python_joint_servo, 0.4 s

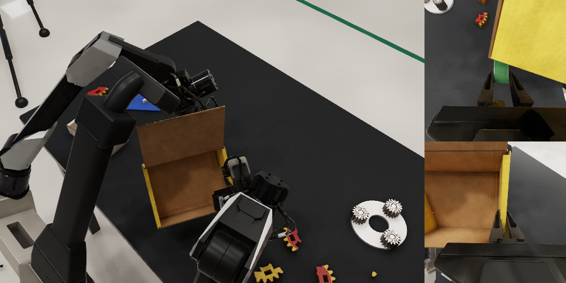R joints 15 78 -31 -34 38 -33, 320 -128 149, 39 83 -40, 90 -43 0, 9. L joints -43 111 -106 36 -24 56, 343 -33 134, -11 -73 -68, -99 13 2, 27. Camera -106 -516 964, 45 47 -76, 72 -69 0
right.servo_j([0.267, 1.367, -0.548, -0.602, 0.659, -0.574])
right.gripper.move(0.009)
left.servo_j([-0.756, 1.940, -1.850, 0.636, -0.413, 0.981])
left.gripper.move(0.027)

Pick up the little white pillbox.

right.servo_j([0.268, 1.368, -0.551, -0.595, 0.660, -0.574])
right.gripper.move(0.000)
left.servo_j([-0.782, 1.992, -1.944, 0.683, -0.437, 1.005])
left.gripper.move(0.000)
